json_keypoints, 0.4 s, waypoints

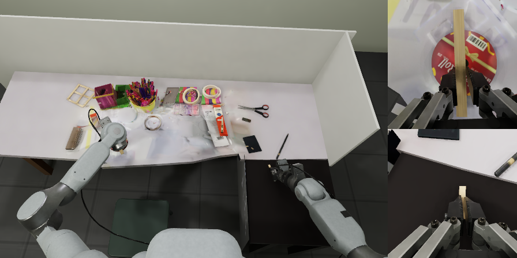R 514 -373 5, 56 19 -80, 32 -95 0, 7. L 600 374 31, 29 20 -93, 57 -82 0, 14. Camera 37 10 1233, 48 0 -88, 4 -100 2
{"right": {"points": [446.7, -395.1, 101.0, 510.1, -359.7, 4.5, 518.8, -385.8, 4.6]}, "left": {"points": [564.6, 349.2, 143.5, 609.3, 359.7, 31.4, 590.2, 387.4, 31.4]}}

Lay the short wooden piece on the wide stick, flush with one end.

{"right": {"points": [451.9, -396.1, 112.9, 515.9, -364.5, 15.9, 522.2, -383.5, 16.0]}, "left": {"points": [567.1, 343.4, 154.4, 606.9, 358.8, 41.8, 595.6, 375.4, 41.9]}}
